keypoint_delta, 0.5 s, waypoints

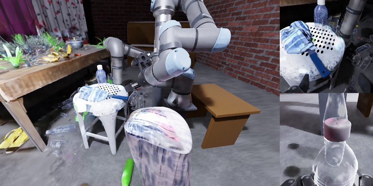R -60 716 1070, 86 46 20, 23 0 -97, 63. L -33 259 561, -49 57 66, 75 -11 65, 87. Camera 778, 0 47 88, 100 0 0

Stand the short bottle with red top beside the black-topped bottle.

R500507500493501524504501477 L500500500503500503497501497
